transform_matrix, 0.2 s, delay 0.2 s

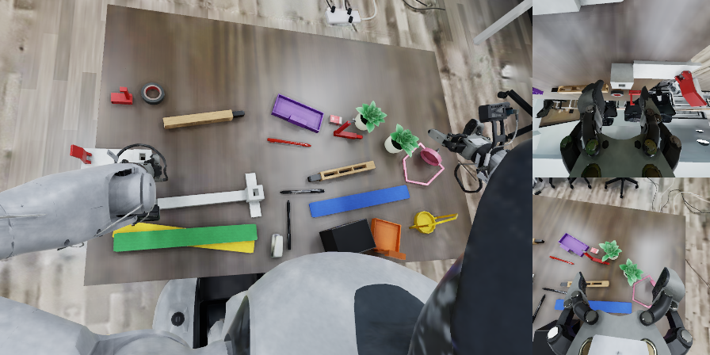R 434 -469 267, 82 16 -56, 19 -98 0, 121. L 378 311 66, 48 0 -88, -3 100 -2, 58. Camera 141 208 875, 24 -26 -94, -6 -96 26
right matrix: 0.548 0.188 0.815 0.434 0.103 -0.982 0.157 -0.469 0.830 -0.002 -0.557 0.267; gripper: 0.121
left matrix: -0.877 -0.030 0.479 0.378 -0.037 0.999 -0.004 0.311 -0.478 -0.021 -0.878 0.066; gripper: 0.058

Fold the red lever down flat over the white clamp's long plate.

left matrix: -0.848 -0.293 0.441 0.384 -0.336 0.942 -0.019 0.330 -0.410 -0.164 -0.897 0.084; gripper: 0.000
